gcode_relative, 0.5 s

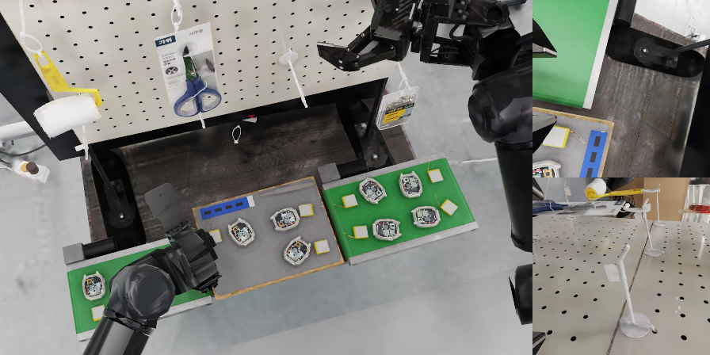R 645 -140 594, 54 83 -14, 84 -52 13, 107. L 511 123 166, 41 11 -91, 27 -96 0, 57. Camera 161 56 1198, 40 -10 -91, -25 -97 0

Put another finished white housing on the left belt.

T2 G91 G1 X21.8 Y-94.2 Z-0.3 A0.2 B0.2 C6.1 S57.3
